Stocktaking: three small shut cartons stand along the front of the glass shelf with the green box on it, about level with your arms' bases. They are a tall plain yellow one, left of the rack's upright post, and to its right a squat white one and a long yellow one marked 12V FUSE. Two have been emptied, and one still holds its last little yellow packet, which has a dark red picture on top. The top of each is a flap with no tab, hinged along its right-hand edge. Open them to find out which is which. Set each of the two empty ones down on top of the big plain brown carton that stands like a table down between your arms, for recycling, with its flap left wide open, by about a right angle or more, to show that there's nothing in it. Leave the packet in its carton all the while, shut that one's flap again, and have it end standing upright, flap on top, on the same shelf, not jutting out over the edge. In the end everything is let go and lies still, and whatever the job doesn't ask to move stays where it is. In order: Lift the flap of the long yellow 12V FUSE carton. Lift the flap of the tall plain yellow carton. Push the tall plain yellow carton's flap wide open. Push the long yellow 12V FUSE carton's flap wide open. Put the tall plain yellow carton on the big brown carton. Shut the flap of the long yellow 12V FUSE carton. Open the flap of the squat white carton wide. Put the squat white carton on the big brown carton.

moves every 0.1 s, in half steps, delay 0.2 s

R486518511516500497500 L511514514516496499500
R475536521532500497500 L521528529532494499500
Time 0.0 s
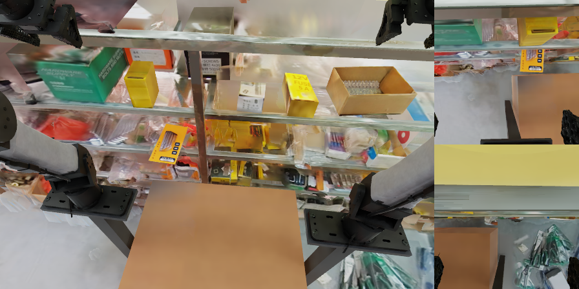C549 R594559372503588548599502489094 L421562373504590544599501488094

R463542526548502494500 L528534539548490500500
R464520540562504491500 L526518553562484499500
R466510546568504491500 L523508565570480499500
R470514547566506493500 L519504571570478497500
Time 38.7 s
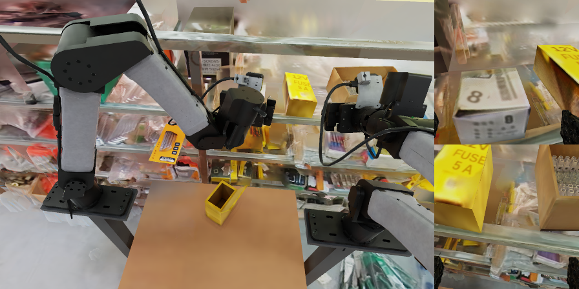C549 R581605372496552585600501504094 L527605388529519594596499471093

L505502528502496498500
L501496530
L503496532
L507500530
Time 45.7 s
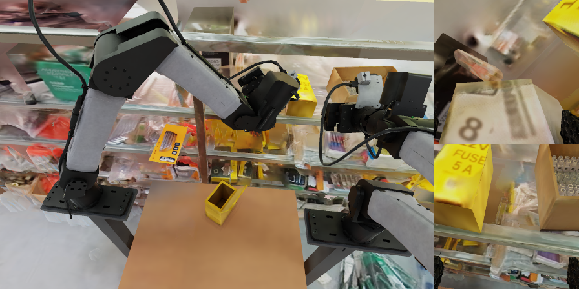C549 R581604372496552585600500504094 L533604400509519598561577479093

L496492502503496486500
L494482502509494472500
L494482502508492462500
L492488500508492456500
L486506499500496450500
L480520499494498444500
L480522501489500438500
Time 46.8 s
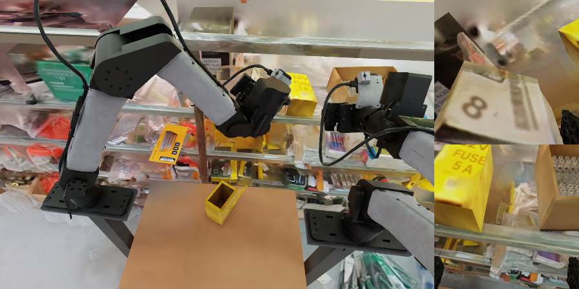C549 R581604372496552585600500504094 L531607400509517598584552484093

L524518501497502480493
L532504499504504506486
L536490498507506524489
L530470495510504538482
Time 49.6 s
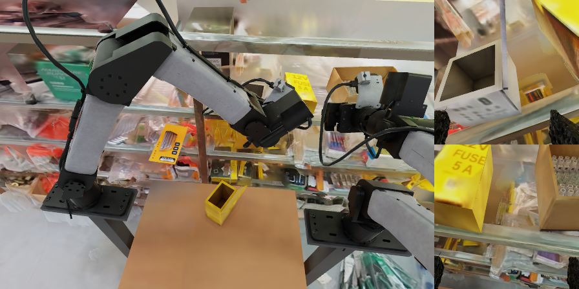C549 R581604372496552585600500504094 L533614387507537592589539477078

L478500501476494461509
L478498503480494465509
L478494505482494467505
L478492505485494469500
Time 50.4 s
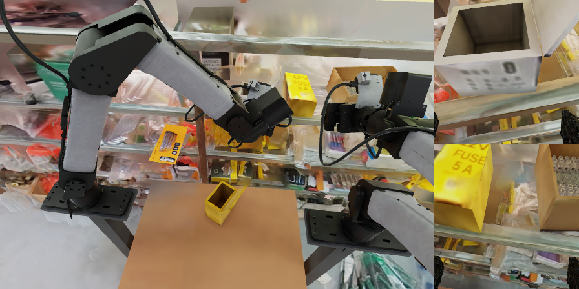C549 R581604372496552585600500504094 L527621387512551585597514479093

L496478506495498482500
L494478506497498482500
L494478506497498484500
L496478506497498486500
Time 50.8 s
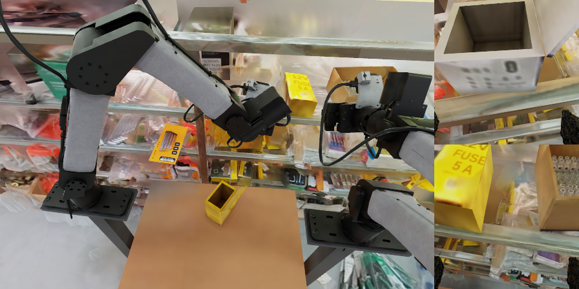C549 R581604372496552585600500504094 L527621387513552584597510479093

L500484502498500490500
L500494500
L498504498
L498506500
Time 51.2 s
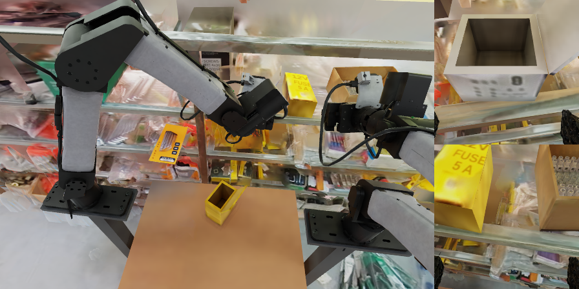C549 R581604372496552585600500504094 L526617387516552584598503479093

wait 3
L502508504
L506514510
L511522514
L515530515
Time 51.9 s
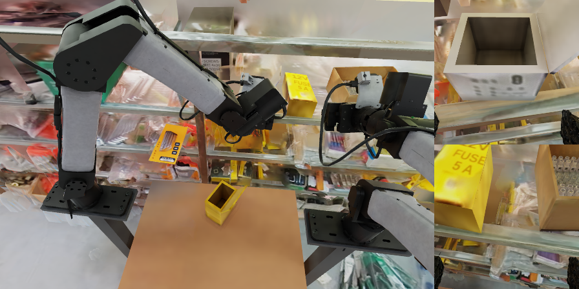C549 R581604372496552585600500504094 L526617388517552584598502479093

L517532519
L517532525500504508500
L519522531500504506500
L523512533502504504500
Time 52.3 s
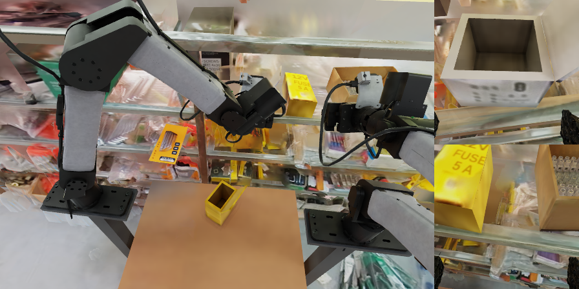C549 R581604372496552585600500504094 L526619390516552584598501480093

L526510535
L525510533502504504500
L521520529500504506500
L521526525500504506500
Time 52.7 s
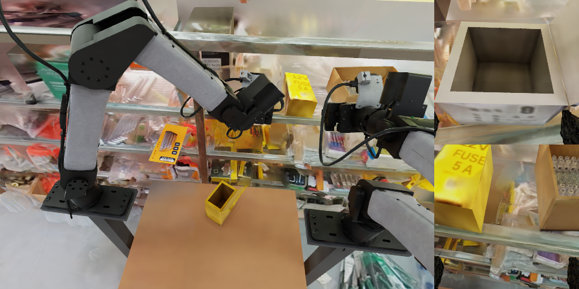C549 R581604372496552585600500504094 L527619395516552584598500481093

L519528517500504506500
L517526513500504506500
L516518509500504506500
L518514507
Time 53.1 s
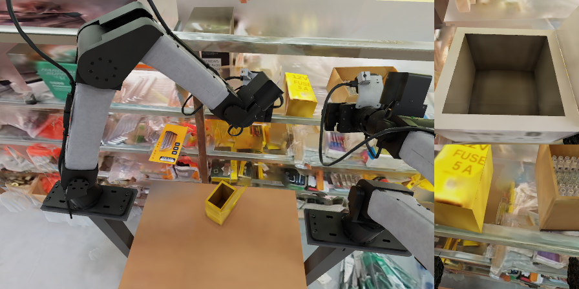C549 R581604372496552585600500504094 L527621398516552584598501481093

L518514507
L516516505
L514518505
L510516504
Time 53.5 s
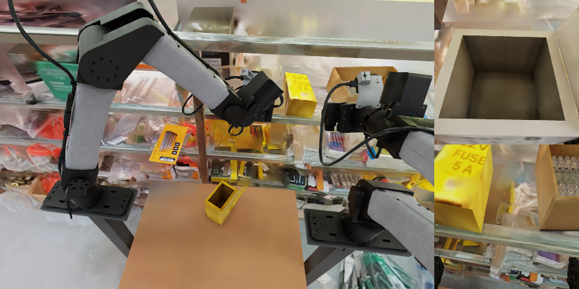C549 R581604372496552585600500504094 L528621399516552584598501481093

L506508502
L504500502
hold
hold
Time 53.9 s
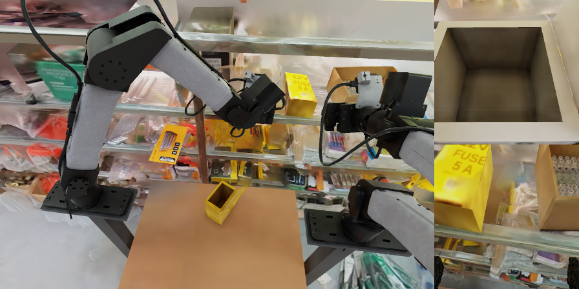C549 R581604372496552585600500504094 L529623399516553584598504479093

L500500500500500498477
L500500500500500498477
L500502500500500498487
L500500498500500500493
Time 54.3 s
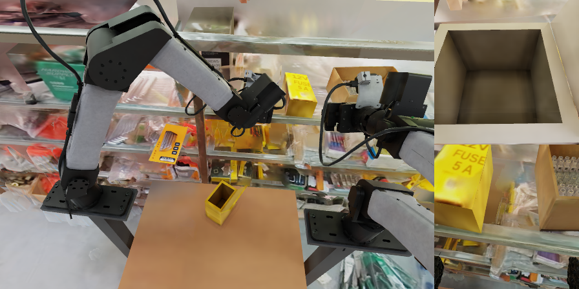C549 R581604372496552585600500504094 L529623399516552584598503479080

L500500498500500500494
L500500500500500500494
L500500500500500500504
hold
L498494496
L496488494500498500500
L497482484
L499476476
L495476478
L493476482
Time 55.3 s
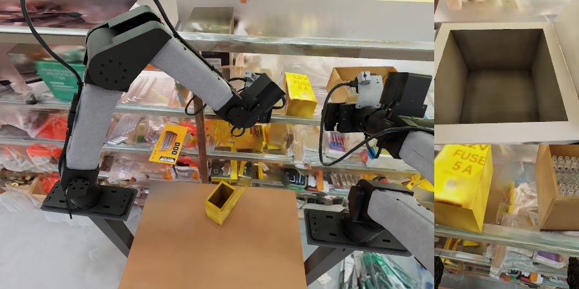C549 R581604372496552585600500504094 L529623399516552584598503479077

L493476482
L493476484
L493476484
L495476484
L495476486
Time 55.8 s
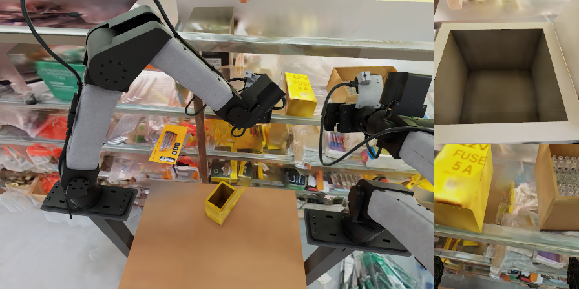C549 R581604372496552585600500504094 L529623399516552584598503480077

L496478492
L496480500
L498482508504498496500
L500484508504498494500
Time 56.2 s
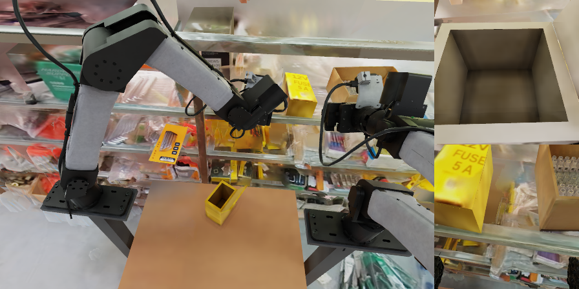C549 R581604372496552585600500504094 L529622396515554583598505479077

L500486508504498496500
L500490508
L500494508
L502494506
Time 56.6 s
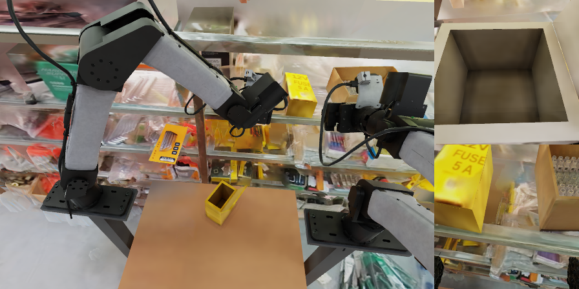C549 R581604372496552585600500504094 L529621396515554583598504479077

L504496504
L504496502
L504496502
hold
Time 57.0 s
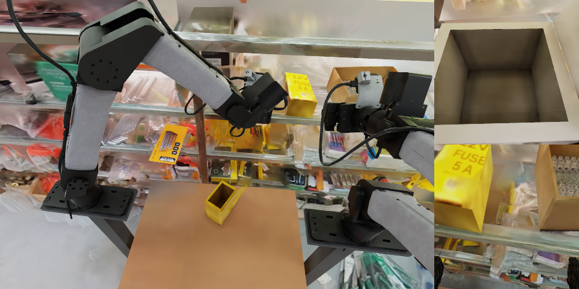C549 R581604372496552585600500504094 L529621396515553583598504480077

hold
hold
hold
hold
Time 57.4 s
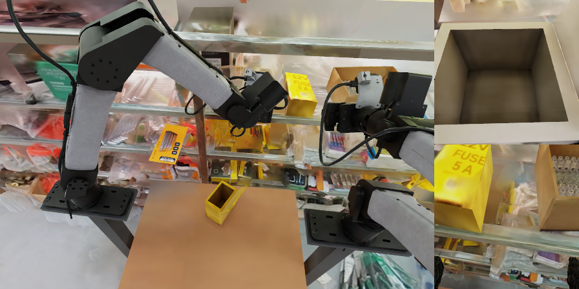C549 R581604372496552585600500504094 L529620396516553584598503480077

L491500472500502500500
L481500443
L470500419500502498500
L477506433
L475514433498504500500
L467520431498504502500
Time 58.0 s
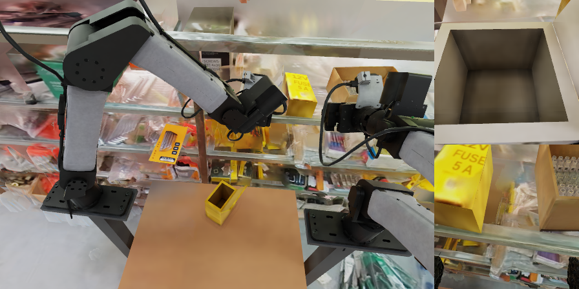C549 R581604372496552585600500504094 L528617389518551584597502478077

L460522416498508504500
L466522405498514500500
L468524407498516500500
L462530414498518500500
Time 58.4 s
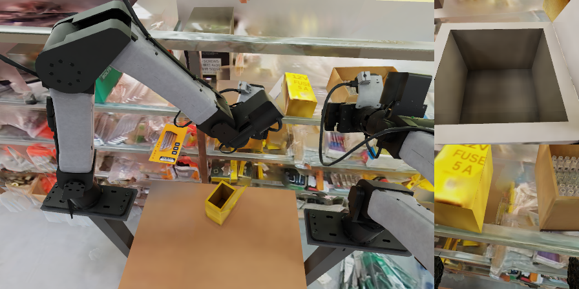C549 R581604372496552585600500504094 L525618377523551583596501472077

L462534418500518500500
L460536418500520500500
L460536418498520498500
L470528445498512498500
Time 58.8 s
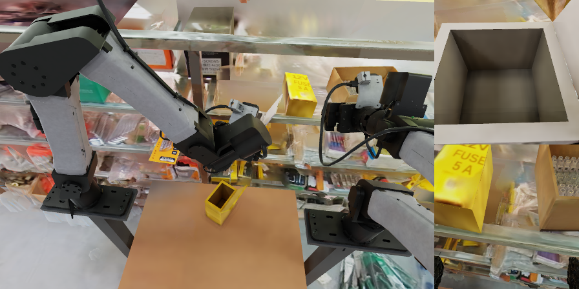C549 R581604372496552585600500504094 L521620363533551579592501461077

L470528447498512498500
L465530441498512500500
L455538424500518502500
L461532444500512502500
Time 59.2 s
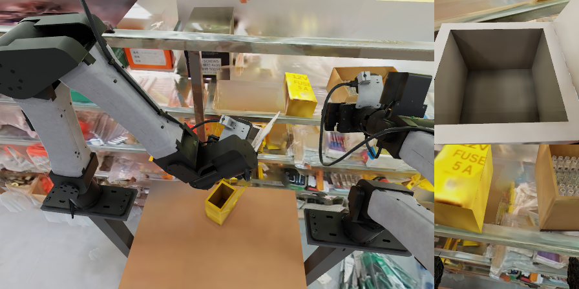C549 R581604372496552585600500504094 L518623352541551576588500452077

L460534448500512502500
L460532446500512502500
L451538432500516504500
L460534450500512504500
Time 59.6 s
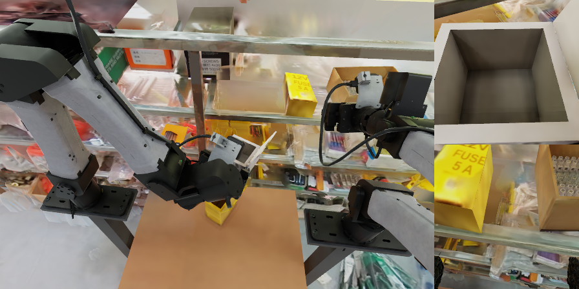C549 R581604372496552585600500504094 L514626341549550571582500443077

L458534454500510504500
L454534450500512504500
L445540434500516504500
L454536454502512506500
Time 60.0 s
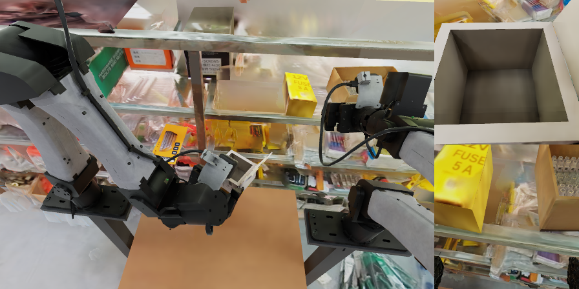C549 R581604372496552585600500504094 L510629330556551565576499435077

L456536460502510504500
L456538456502512504500
L449546440504516506500
L454546458504512508500
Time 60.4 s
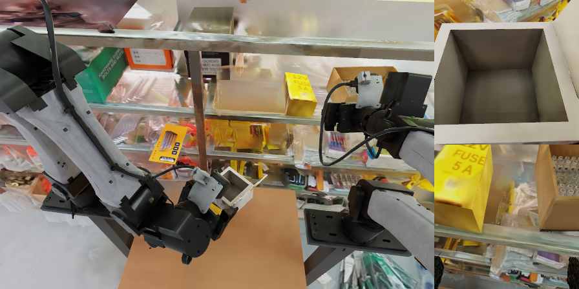C549 R581604372496552585600500504094 L507630319564550558569495428077

L461562470506510508500
L467574473506510508500
L468586461508516508500
L471570473506512506500
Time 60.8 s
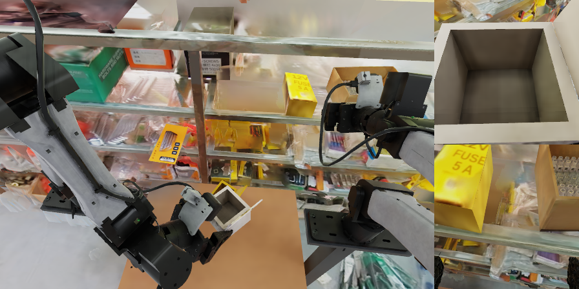C549 R581604372496552585600500504094 L505633307571550550561492421077

L479574485506510506500
L484584495506506506500
L484604495510510508500
L484580497510510508500
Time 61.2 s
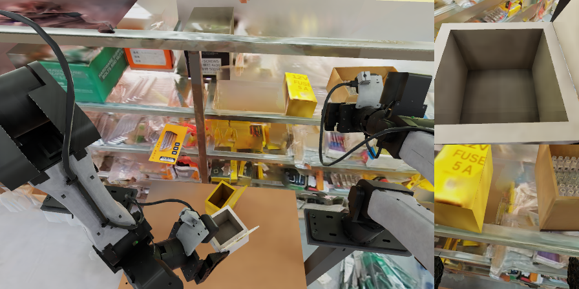C549 R581604372496552585600500504094 L504642300575550544555491417077

L493574488506510504500
L499578482504510502500
L495600482506512506500
L486580495508510510500
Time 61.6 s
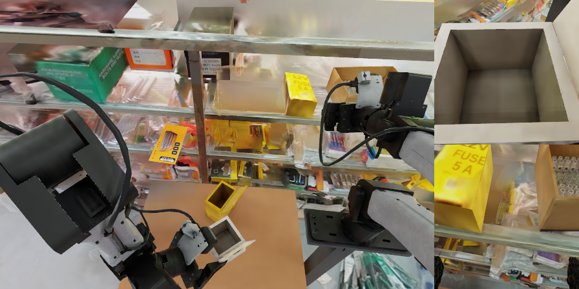C549 R581604372496552585600500504094 L504654298576549542552493415077

L484580501508508510500
L482586503506506510500
L478612505511508512500
L469594513513506515500
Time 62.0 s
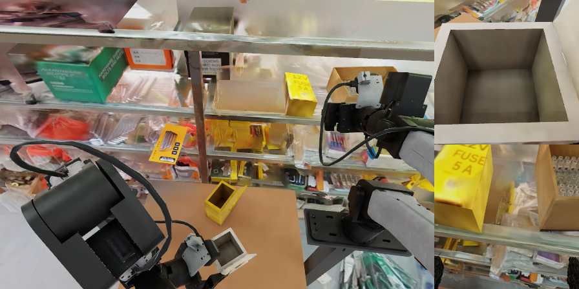C549 R581604372496552585600500504094 L506664295578548540549492413077

L469590517511506514500
L473584517509504514500
L469594519511504514500
L463590526513504517500
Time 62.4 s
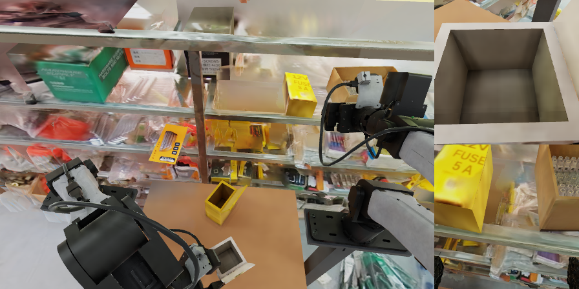C549 R581604372496552585600500504094 L506675294578548540548493413077

L463578526513504515500
L463566526513504515500
L463560526513504515500
L461556528513504515500
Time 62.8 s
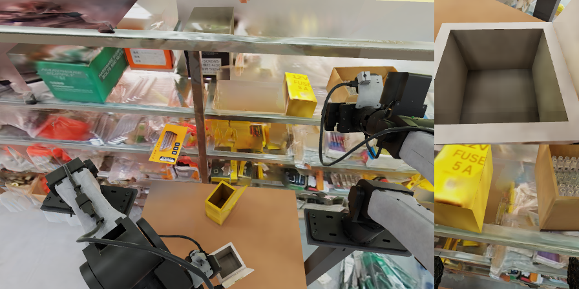C549 R581604372496552585600500504094 L506684294578549540549494413077

L461556530513504517500
L459550530513504517500
L459550530513504517500
L459552530513504517500
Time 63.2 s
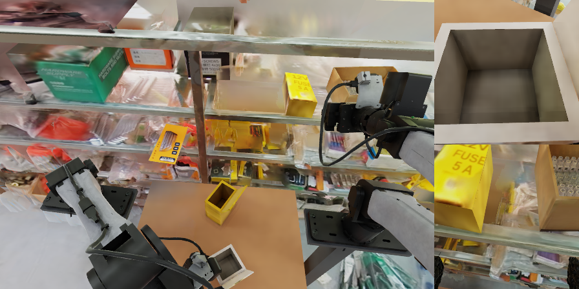C549 R581604372496552585600500504094 L506687294578549540548494413077

L459554530513504517500
L459550532513504517500
L459544530513504517500
L459540530513504517500
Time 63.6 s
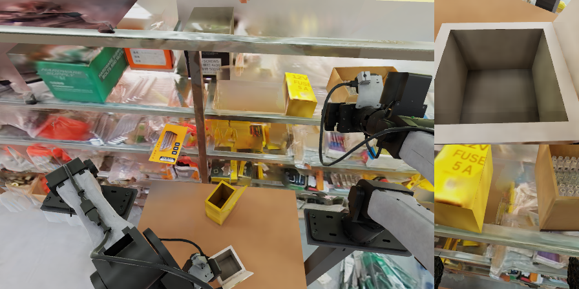C549 R581604372496552585600500504094 L506689294578549540549494413077

L459538530513504515500
L459538530513504517500
L459538532513504517500
L465534528511504516500
L475524517509504512500
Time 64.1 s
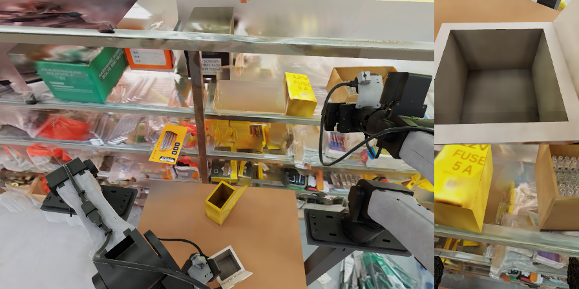C549 R581604372496552585600500504094 L505691295577549540548496413077

L482512509506502508500
L490506504504502506500
L492504506
L494502508
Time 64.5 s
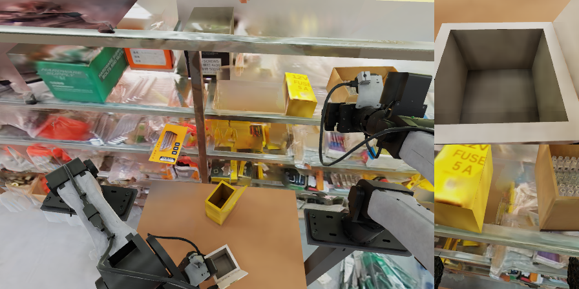C549 R581604372496552585600500504094 L502694296576551541547500412077

L494500508
L496500506
L500500504
hold
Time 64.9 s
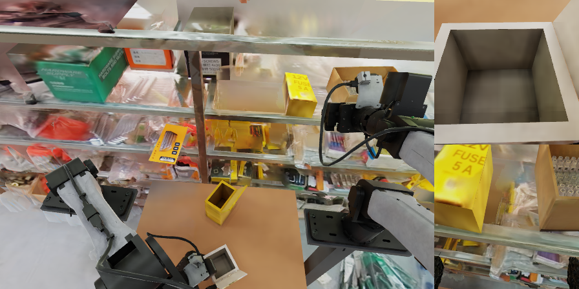C549 R581604372496552585600500504094 L501695297575552541547502412077

hold
hold
L502498500500500498518
L502498498500500498518
L502498498498500498512
